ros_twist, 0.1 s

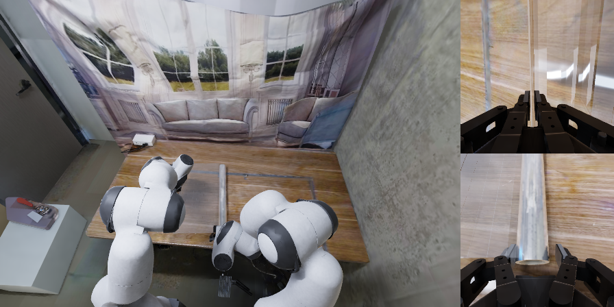R 364 1 32, 62 6 -78, 9 -100 0, 51. L 549 343 84, -5 47 -88, 7 -88 -48, 6. Camera -54 -47 1145, 66 4 -75, 8 -100 2

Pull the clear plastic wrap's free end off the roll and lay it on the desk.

right_twist: {linear: {x: 0.000, y: 0.000, z: 0.000}, angular: {x: 0.00, y: 0.00, z: 0.00}}
right_gripper: {position: 0.051}
left_twist: {linear: {x: 0.000, y: -0.016, z: -0.057}, angular: {x: 0.16, y: 0.01, z: 0.00}}
left_gripper: {position: 0.000}
